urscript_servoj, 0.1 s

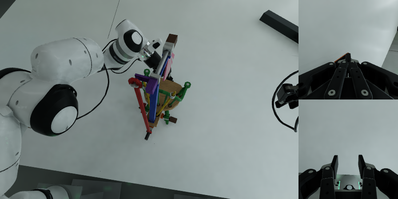R joints 29 -32 -21 -130 -12 101 11, 407 -383 310, 0 0 -100, 5 -100 0, 39. L joints -23 47 -4 -74 -52 112 27, 619 -40 64, -27 -72 -63, -27 -57 77, 0. Camera 140 8 756, 45 5 -89, 14 -99 1
servoj([0.5020, -0.5508, -0.3702, -2.2611, -0.2023, 1.7649, 0.1923]) # right
rq_move(142) # right
servoj([-0.4083, 0.8284, -0.0655, -1.2919, -0.9108, 1.9573, 0.4702]) # left
rq_move(255) # left

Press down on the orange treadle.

rq_move(140) # right
servoj([-0.4077, 0.7441, -0.0548, -1.3517, -0.8937, 1.9153, 0.4294]) # left
